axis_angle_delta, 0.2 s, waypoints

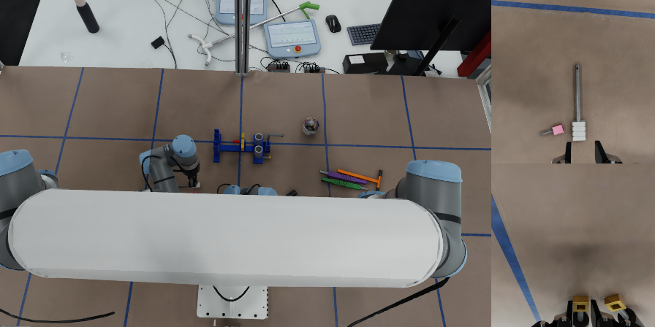R 269 -189 20, 3 -66 -75, 100 5 0, 26. L 389 178 80, -1 0 -100, 100 9 -1, 32. Camera -153 -25 1505, 40 -1 -92, 2 -100 1

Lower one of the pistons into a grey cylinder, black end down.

right gripper: 0.0
left position: 0.0 -0.1 -0.9; rotation: -0.70 -0.62 -0.37 0.2; gripper: 3.2
